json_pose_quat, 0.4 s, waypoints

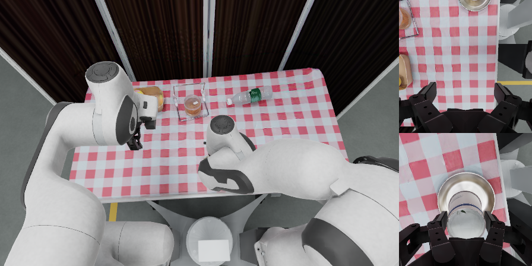R 310 -10 115, 0 0 -100, -98 18 0, 55. L 331 253 326, 1 -1 -100, -100 -2 -1, 85. Camera -3 44 1066, 42 2 -91, 2 -100 -1
{"right": {"position": [0.310, -0.010, 0.115], "rotation": [0.003, 0.641, -0.767, 0.001], "gripper": 0.055}, "left": {"position": [0.331, 0.253, 0.326], "rotation": [0.001, -0.716, 0.698, -0.010], "gripper": 0.085}}

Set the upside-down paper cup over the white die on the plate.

{"right": {"position": [0.311, -0.010, 0.095], "rotation": [0.002, 0.641, -0.768, 0.001]}}
